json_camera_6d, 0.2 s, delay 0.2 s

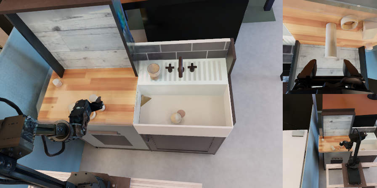R -168 27 692, 2 -46 89, -98 18 12, 55. Camera 793, -18 -45 -87
{"arm": {"position": [-0.168, 0.027, 0.692], "rotation": [0.217, 0.869, 0.444, -0.976, 0.184, 0.118], "gripper": 0.055}}

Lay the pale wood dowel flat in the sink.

{"arm": {"position": [-0.166, 0.026, 0.720], "rotation": [0.204, 0.878, 0.434, -0.979, 0.171, 0.116], "gripper": 0.056}}
